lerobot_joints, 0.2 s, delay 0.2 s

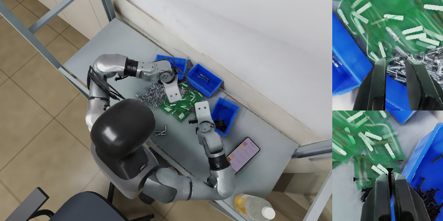R joints -62 -57 29 -27 80 75 -17, 312 -89 79, 57 33 -75, 71 -67 24, 2. L joints -106 61 -89 -7 -16 21 -61, 321 72 85, 21 -23 -95, -78 55 -30, 16. Camera 30 -128 881, 23 20 -95, 67 -74 0
{"right_j1.pos": -62.4, "right_j2.pos": -56.7, "right_j3.pos": 28.9, "right_j4.pos": -26.6, "right_j5.pos": 79.8, "right_j6.pos": 74.7, "right_j7.pos": -17.5, "right_grip.pos": 2, "left_j1.pos": -106.3, "left_j2.pos": 60.7, "left_j3.pos": -88.8, "left_j4.pos": -7.4, "left_j5.pos": -16.1, "left_j6.pos": 20.8, "left_j7.pos": -61.3, "left_grip.pos": 19}

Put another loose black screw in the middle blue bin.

{"right_j1.pos": -80.4, "right_j2.pos": -50.4, "right_j3.pos": 50.0, "right_j4.pos": -7.0, "right_j5.pos": 48.9, "right_j6.pos": 63.4, "right_j7.pos": 10.2, "right_grip.pos": 0, "left_j1.pos": -105.7, "left_j2.pos": 61.5, "left_j3.pos": -84.1, "left_j4.pos": -23.1, "left_j5.pos": -19.9, "left_j6.pos": 28.8, "left_j7.pos": -67.4, "left_grip.pos": 20}
